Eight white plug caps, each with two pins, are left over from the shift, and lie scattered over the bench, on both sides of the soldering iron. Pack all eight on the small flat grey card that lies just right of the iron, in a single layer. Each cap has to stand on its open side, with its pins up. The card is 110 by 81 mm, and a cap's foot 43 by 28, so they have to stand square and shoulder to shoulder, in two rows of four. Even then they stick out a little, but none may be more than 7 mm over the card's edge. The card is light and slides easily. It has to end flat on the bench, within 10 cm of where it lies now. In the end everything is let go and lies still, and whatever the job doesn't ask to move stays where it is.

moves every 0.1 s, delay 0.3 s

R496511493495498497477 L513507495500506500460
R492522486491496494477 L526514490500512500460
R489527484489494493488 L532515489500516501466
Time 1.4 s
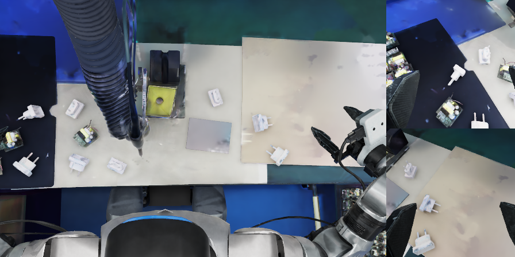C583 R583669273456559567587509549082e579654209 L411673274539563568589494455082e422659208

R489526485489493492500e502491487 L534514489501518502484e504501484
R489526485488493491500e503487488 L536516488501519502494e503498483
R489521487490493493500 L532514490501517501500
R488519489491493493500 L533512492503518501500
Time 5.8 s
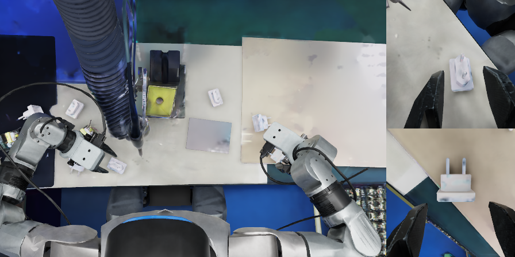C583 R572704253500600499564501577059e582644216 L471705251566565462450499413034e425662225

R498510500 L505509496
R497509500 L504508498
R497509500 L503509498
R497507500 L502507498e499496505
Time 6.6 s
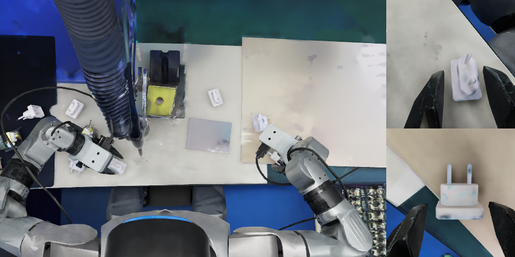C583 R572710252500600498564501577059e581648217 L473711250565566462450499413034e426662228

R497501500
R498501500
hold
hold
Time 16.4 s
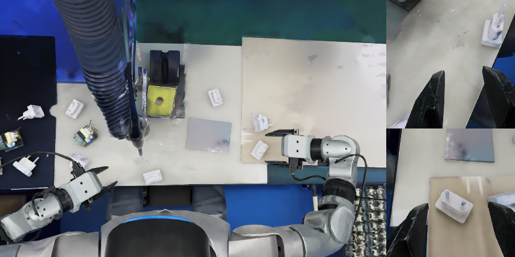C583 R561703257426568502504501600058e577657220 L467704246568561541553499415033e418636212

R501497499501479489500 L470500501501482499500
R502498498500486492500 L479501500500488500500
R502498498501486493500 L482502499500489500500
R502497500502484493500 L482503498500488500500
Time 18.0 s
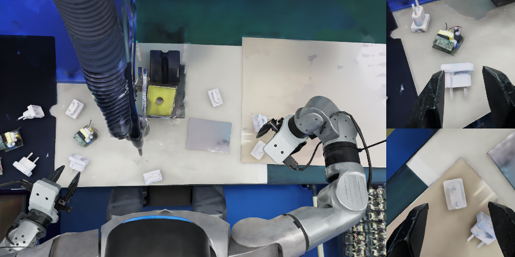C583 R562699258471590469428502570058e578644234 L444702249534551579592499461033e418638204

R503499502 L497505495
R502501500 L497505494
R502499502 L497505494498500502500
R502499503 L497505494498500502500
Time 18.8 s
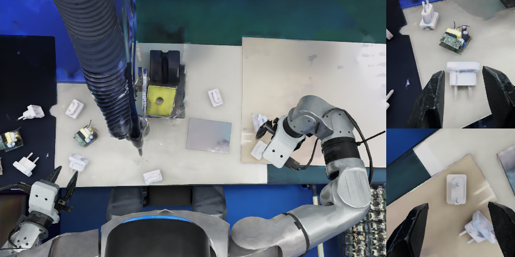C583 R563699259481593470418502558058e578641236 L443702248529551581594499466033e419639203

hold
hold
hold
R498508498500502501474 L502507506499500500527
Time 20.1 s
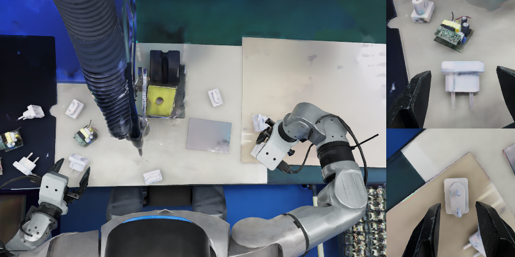C583 R562706258479594473422501563033e578644234 L445709252529553580594500466059e420645201

R498506496 L501504506
R499503497 L500501504
R500502498 L500499503
R500502498 L500498503
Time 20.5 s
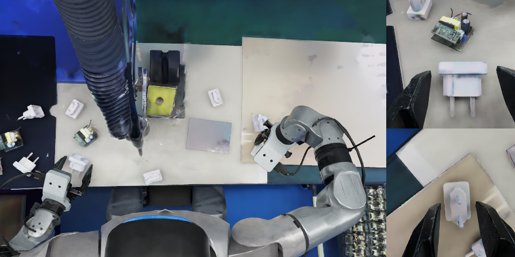C583 R561709257479594473424501564033e578645234 L446712254529553580594499466059e420648201

R499502497 L500498503
R499501497 L500498503
R499501498 L500498503
L500498502
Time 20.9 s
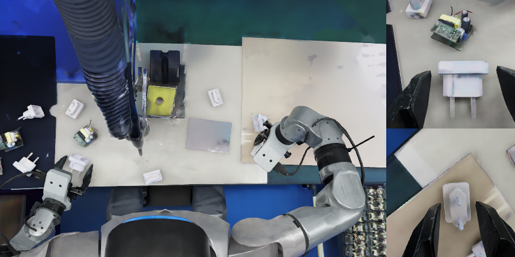C583 R561709257478594473424501565033e578646234 L446712254529554579594500466059e420648201

L500498502
L500499502
hold
hold
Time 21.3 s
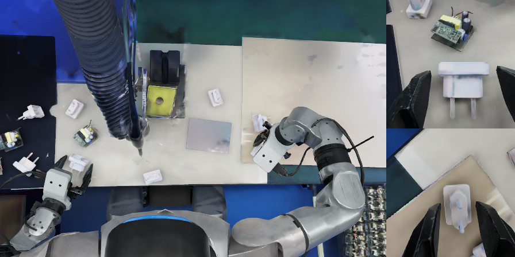C583 R561709256478594473424501565033e578646234 L446712254529554579594499467059e420648201

hold
hold
R500500500500500500466 L499500500500500500460
R500500500500500500466 L499500500500500500460
R500500500500500500482 L499500500500500500460
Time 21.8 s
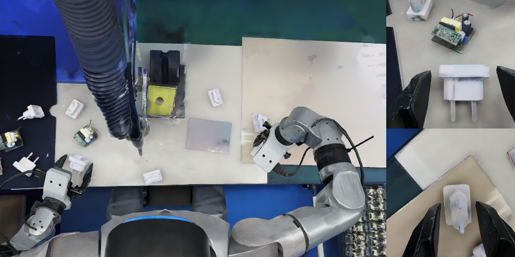C583 R561709256478594473424501565033e578646234 L446712254529553580594499467059e420648201

R500500500500500500488 L500500500501500500460
R500500500500500500488 L500500500501500500460
R500500499500500500488 L500500500500500500460
R500493500500499500490 L500494499497504501490
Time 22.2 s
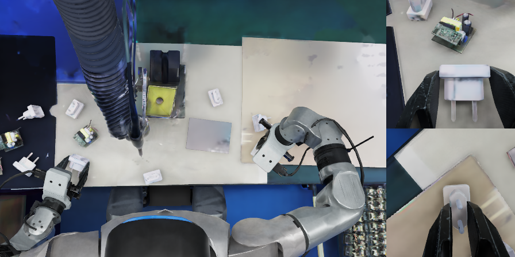C583 R561709256478594473424501565012e578646234 L446712254529553580594499466042e420648201

R500486500500498500490 L501487499495507502490
R496485500500497500490 L504486499493513503490
R492487502501496500490 L507490499491516503490
R478488504501492500490 L507495499490517504490
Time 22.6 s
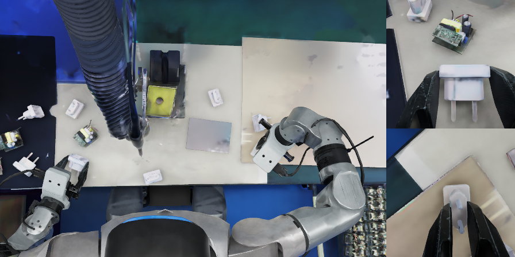C583 R561708256478594472424501564012e578646234 L446711254530555578593500464042e420646202

R469487505501490500490 L508496498491516504490
R471490504500491500490 L507498499494511502490
R469492502500491500490 L506499499494511503490
R465492503500490500490 L506499500493512504490
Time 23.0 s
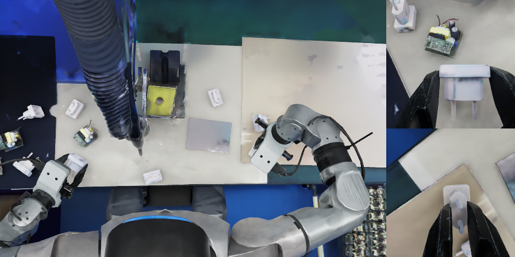C583 R557704257481594472419501559012e578644234 L447707254541564565584501446042e418636210

R466492503500490501490e490497519 L505499500494512505490
R467492503500491500490e488496521 L506500500494512505490
R465494501499490500490 L506500500494514506490
R470496499498492500490 L505500500495512506490
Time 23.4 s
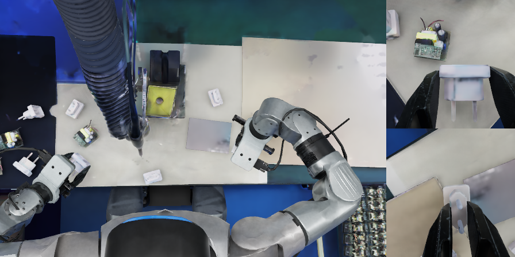C583 R545701259484594470413501549012e575645239 L450706254547571552575500434042e418631215

R470495502499491500490 L505500500495513506490
R466494504500490499490e478497524 L506500500495515507490
R472495503500492500490e481493521 L504499501496512506490
R481499502500495499490 L504500500496513507490
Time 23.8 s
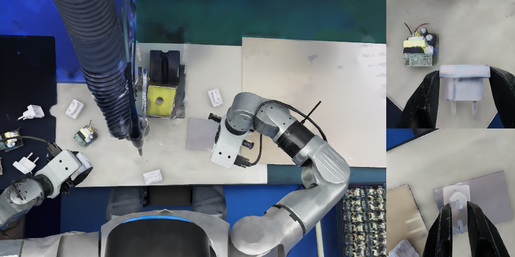C583 R534699260488594468408501538012e570645246 L452706254549577540564499423042e419628217

R481502500499495500490 L504500500496516509490
R478500503500494500490 L505500502496520511490
R482500505501495500490e482492514 L504500501496520512490
R490500504501497499490e488488511 L503501502497520513490
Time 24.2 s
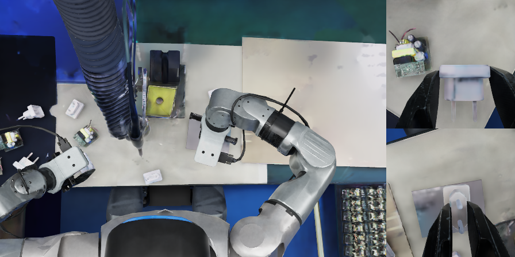C583 R524698261491594467404502529012e564644253 L454707254549583527551498414042e419627218

R495502501 L501501502498520513490
R496503499 L500501502499520514490
R496501501500498501490 L498502501499519514490
R496503502 L499503499499519514490
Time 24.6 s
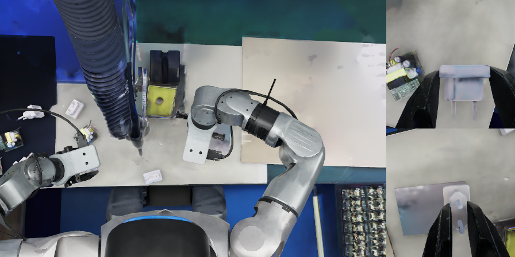C583 R519699262494594467403502524012e559643257 L458707253544589511529497404042e418632217

R497505502e495494504 L498504500499519514490
R498507502e495494504 L498503501501519514490
R500507501 L498504500501519514490
R498506501 L498504500502519514490
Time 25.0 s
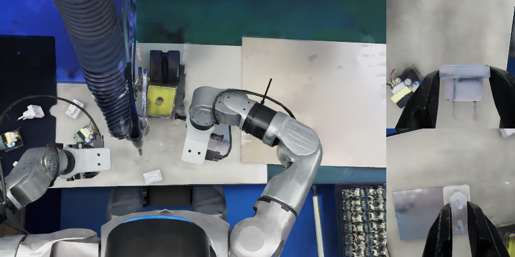C583 R518701262494594466403502523012e558644257 L460707253533594500504499400042e418641219

R498505502 L498503501503520513490
R499505502 L497503501505520513490
R499504501 L498503502505520512490
R498502501 L499504503506519511490
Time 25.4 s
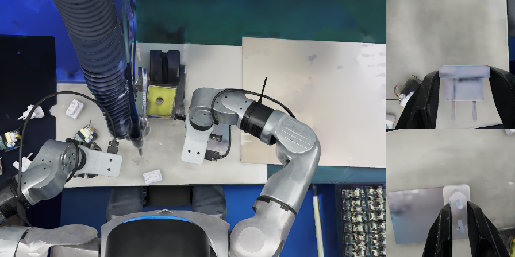C583 R518703262494594466403502523012e557643258 L461709253517598494480498402042e420647225

R498501501 L499505504506518510490
R498500501 L500503503505512506490
Re497495502 L500500504504506503490
R499499501e498495502 L501498504503502501490
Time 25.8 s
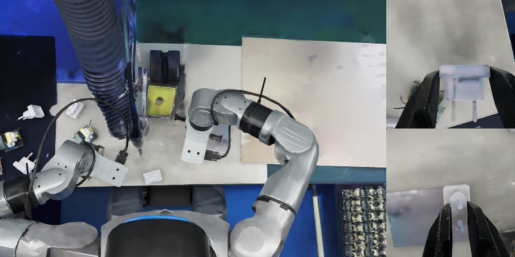C583 R519705262494594466403502523013e556644258 L460710252502600496458498409042e421650229

R499498501 L502497505
R498498501 L502497505
R498498502 L502497505
R498498502 L502498504
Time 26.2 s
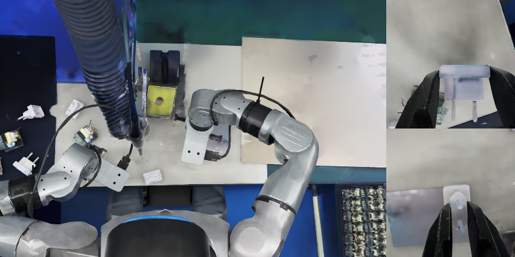C583 R519705262494594466403502522013e556643258 L460711252498600498452497413042e422651229

L501499504
L500499502
hold
hold
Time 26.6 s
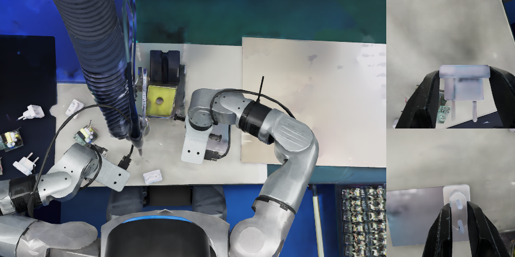C583 R518705262494594466403502522013e556643259 L460711252498600500451499413042e422651230

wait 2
R500505499500499500509 L500504500499500499509
R499510499 L501509500
R500511499 L504510498
R503510499 L507508495
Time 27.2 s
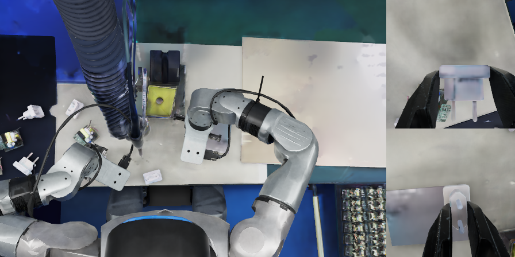C583 R518705262494594466402502522013e556643259 L460711253498600500451499413042e422651230

R503506499 L505505495
R502505499 L504504495
R502505499 L505505493
R502505498 L507505492
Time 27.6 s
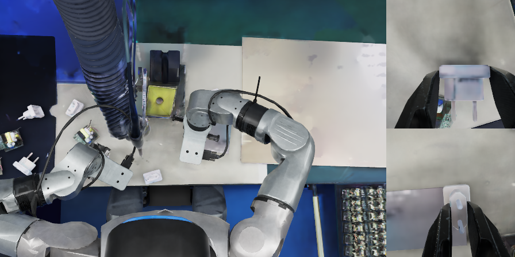C583 R518707262494594466402501521013e555644259 L462713253499600500451500413043e423653230

R502504498 L507506492
R502504498 L507506492
R502503499 L505505493
R502503499 L503504494
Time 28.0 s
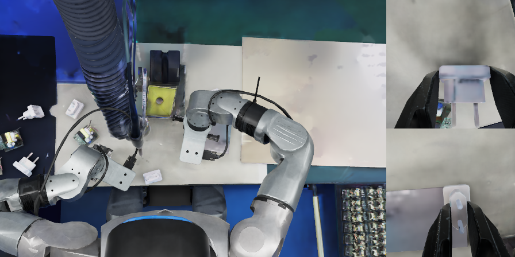C583 R518708262494594467402501521013e555645259 L463714252498600501452500412043e423655231

R502502499 L502503494
R501502498 L502503494
R501502499 L502502494
L502502495
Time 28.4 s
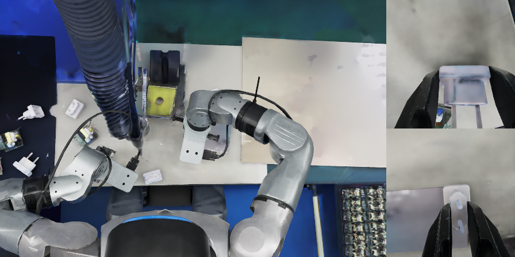C583 R518709262494594467402501521013e554645259 L464715252498600501452500412043e424657231

L501502496
L501502496
L500501497
hold
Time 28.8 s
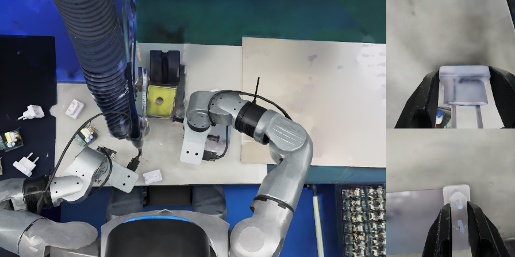C583 R518709262494594466402501521013e554645259 L465715251499600501452500412043e424657231

hold
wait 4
R500500500499500500514 L500500500500500500517
R500500500499500500506 L500500501500500500517
L500499503501500500510
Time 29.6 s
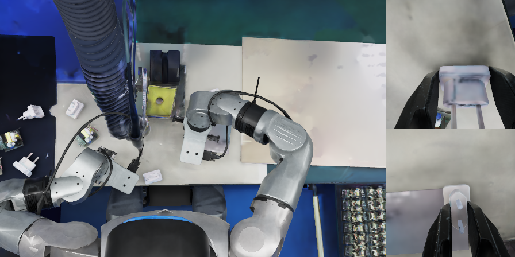C583 R518709262494594466402501521013e554645259 L465715251499600500451500413043e424657231

L500499504
L500499504
L500499503
L500499503
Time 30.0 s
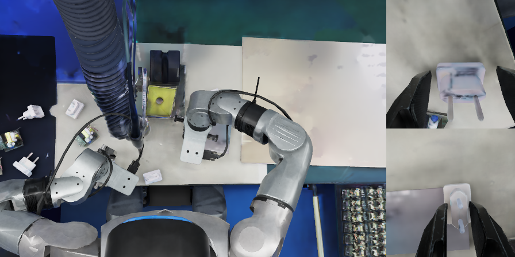C583 R518709262494594466402502521019e554646259 L465716250499600499451498413059e424657231

R500497500 L500491502500497498500
R500495500 L500483501498494497500
R500491500500501501500 L502480499497489493500
R500487502 L503483498496485490500
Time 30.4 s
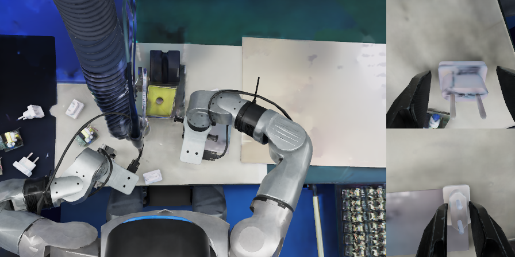C583 R518709262494594465402501521019e554646259 L465715251499600499451499413059e424657231

R499485503 L502486498496482487500
R498484502 L503486500496481486500
R497487501501503500500 L503486501497481486500
R496488500501505500500 L504485502499482486500
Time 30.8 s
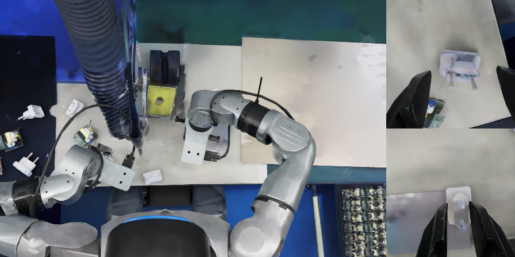C583 R518707261493593465402501522019e556644258 L464709250507600496464498407059e422653228

R493491497500508501500 L502486502500482486500
R490492495500509501500 L502486503501482486500
R484493489499514501500 L501487503502482486500
R480494484499518501500 L500487505503482486500
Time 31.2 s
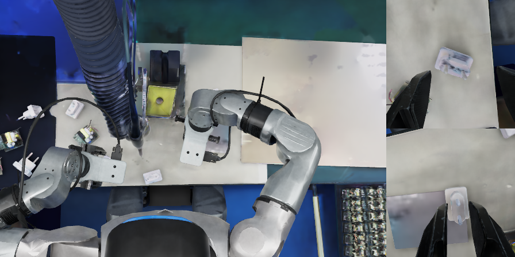C583 R518703261492593465403502525019e557642258 L464706249523597494487497401059e419648221

R479495483499521502500 L499488506505482486500
R480497482498521502500 L498489507506482487500
R481497484498521501500 L496491508508481488500
R482498485499521501500 L494493506508482489500
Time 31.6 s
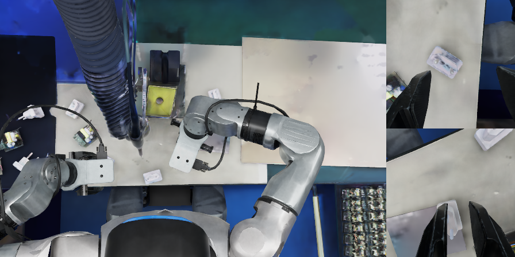C583 R512701256486592465409502541019e558641258 L463703246539592499510494401059e418643211

R483498485499521502500 L493496503507482489500
R485499486499521502500 L493498502507482489500
R486498489499521502500 L494499500507482490500
R487498490499521502500 L495500499507483490500
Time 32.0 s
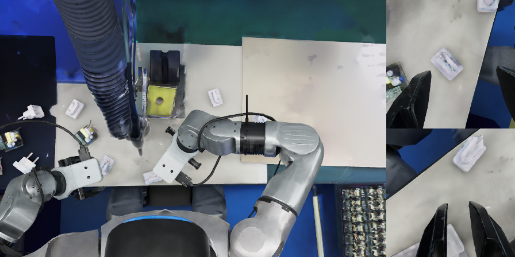C583 R506700249476591467422502562019e558643257 L462701247552584515533496406059e420645198

R489499491500520502500 L496501499506485491500
R490499493500518502500 L497502499505487493500
R494498497501513501500 L499503497502492495500
R495498499501512502500 L500503497503491495500
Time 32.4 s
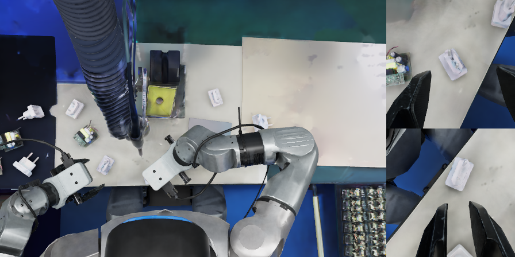C583 R500700244466590472440502580019e558648256 L460700247557575534553499415059e426648186

R494499498501514502500 L500504497504488494500
R495499497500512502500 L500503497503490494500
R496498499501513502500 L501503497504489493500
R496498500501515502500 L501503498506485492500
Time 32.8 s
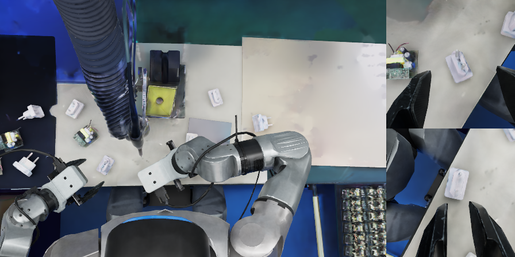C583 R498700242460589478456502590019e557653254 L459700248557568546563500423059e431650181

R496499498501517502500 L502503498508482491500
R497499501502517502500 L502503497508483492500
R500499503502511501500 L502502496505489495500
R501499504502505500500 L502502495501496497500
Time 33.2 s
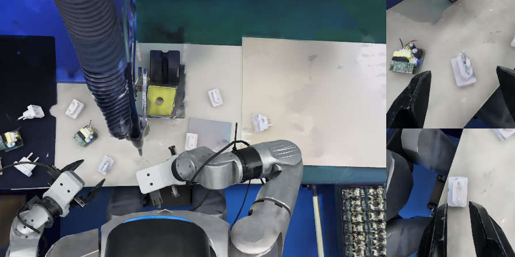C583 R495700240454587484471503596019e555660251 L458701249553559561575500434059e437652176

R500499502 L503501495
L502502495
L503501496
L503501496
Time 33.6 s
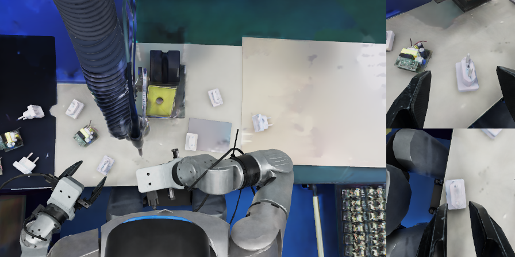C583 R495700240452587490483502599019e553666247 L458701249548552571583500444059e442654173

L502501496
L501500498
hold
hold
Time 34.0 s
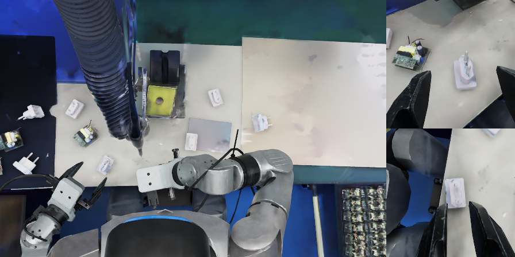C583 R495700240452587490483502599019e553666247 L458702248548553570583499444059e442654173

hold
R497508499500500500514 L504507504500500500474
R495515499500500500514 L507513507500499500474
R494518498500500500507 L507517508500500501486
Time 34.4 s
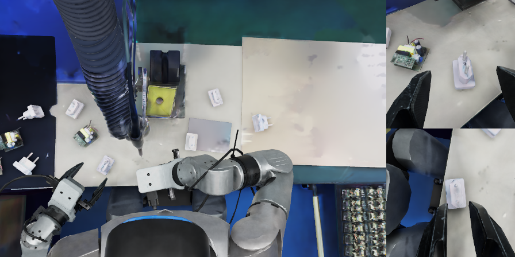C583 R495700240452587490483502599019e553666247 L458702248548552570583499444059e442654173

R494516499 L506517505
R496513499e501496503 L505514504
R496511499e500495505 L504512503
R497509497 L503510503
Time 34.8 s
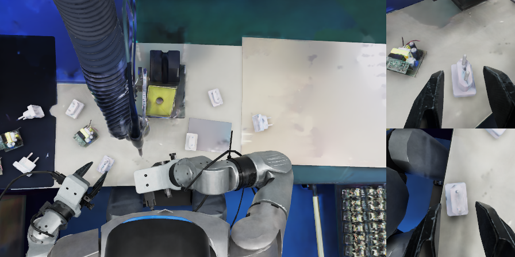C583 R493704240452587491483501599032e553666246 L461705250549551571583499444034e443657175

R497509498 L503509503
R497508499 L503509504
R497508500 L503509504
R498504501 L502507502
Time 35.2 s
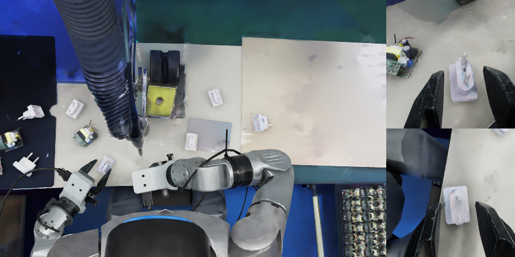C583 R492708239452587491483501599032e553666247 L462708252549552570583499444034e443661176

R499502501 L501504501
L500502501
hold
hold
